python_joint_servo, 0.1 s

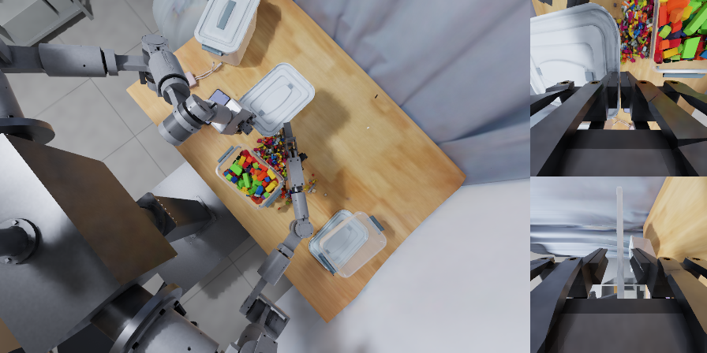R joints 102 -93 -83 -74 100 47 -9, 504 -63 272, 53 85 1, 1 1 -100, 33. L joints 19 102 -29 -86 -42 115 -8, 418 33 283, 34 2 -94, -94 -5 -34, 3. Camera 263 -215 1100, 9 9 -99, 75 -66 1
right.servo_j([1.788, -1.620, -1.447, -1.288, 1.753, 0.824, -0.151])
right.gripper.move(0.033)
left.servo_j([0.334, 1.785, -0.501, -1.502, -0.740, 2.014, -0.146])
left.gripper.move(0.003)

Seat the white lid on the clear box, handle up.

right.servo_j([1.812, -1.626, -1.452, -1.268, 1.743, 0.820, -0.153])
left.gripper.move(0.000)
